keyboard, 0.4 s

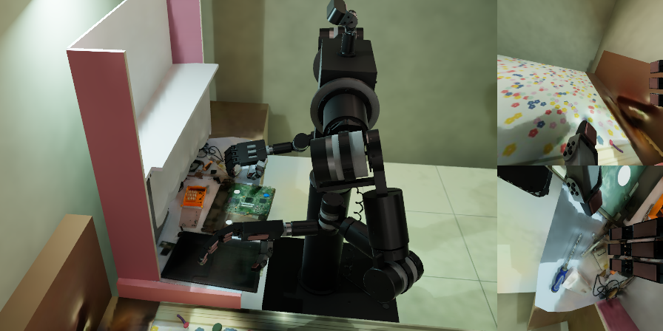R -24 1313 1845, -42 73 -54, -74 7 67, 66, tips -28 91 162, -17 159 184, -23 182 160, -21 202 133. L -8 1139 1069, -53 84 6, 64 36 68, 122, tips -34 -91 164, 70 -223 214, 65 -250 188, 62 -267 155. Camera 1361, 0 56 83, 100 0 0

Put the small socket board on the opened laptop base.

R> a14 f1 e1 l1 x6 index -4 -5 -5 middle -4 -5 -4 ring -3 -5 -4
